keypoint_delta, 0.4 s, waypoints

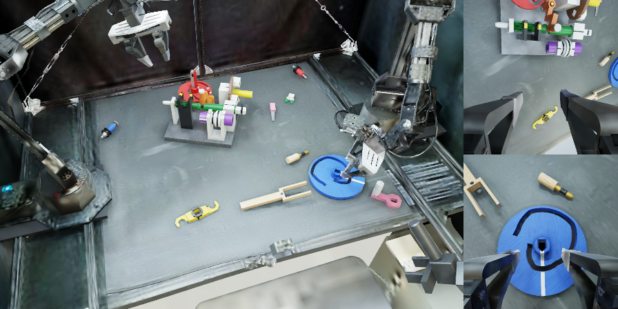R 311 801 679, -48 85 20, 40 1 92, 53. L -189 559 826, 32 94 6, 94 -32 -9, 39. Camera 864, 0 74 67, 100 0 0

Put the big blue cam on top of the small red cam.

R500500500498500496502500504 L488482444492504477509494531
